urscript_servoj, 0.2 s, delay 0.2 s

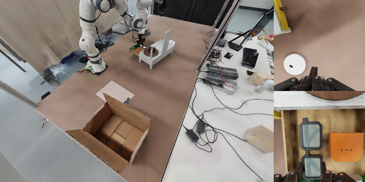R joints 33 20 30 -123 -15 139 88, 262 -29 111, -1 -2 -100, -27 -96 2, 40. L joints -21 -29 -8 -140 -4 111 93, 341 338 330, -1 0 -100, -88 48 1, 1. Camera 853 -1111 864, -31 50 -81, 86 51 -2
servoj([0.5687, 0.3478, 0.5227, -2.1452, -0.2641, 2.4193, 1.5429]) # right
rq_move(141) # right
servoj([-0.3669, -0.5033, -0.1411, -2.4516, -0.0643, 1.9405, 1.6203]) # left
rq_move(253) # left

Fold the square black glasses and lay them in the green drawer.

servoj([0.5869, 0.3976, 0.4993, -2.1548, -0.3108, 2.4928, 1.5759]) # right
rq_move(255) # right
servoj([-0.3674, -0.5000, -0.1425, -2.4467, -0.0655, 1.9409, 1.6195]) # left
rq_move(254) # left
